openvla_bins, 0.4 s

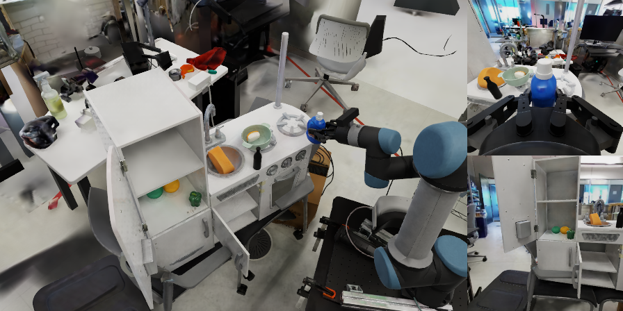R 305 -101 1308, -62 -20 76, 73 -50 46, 41. Camera 1312, 0 -68 -74

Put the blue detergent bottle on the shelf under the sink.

92 153 129 118 140 132 5
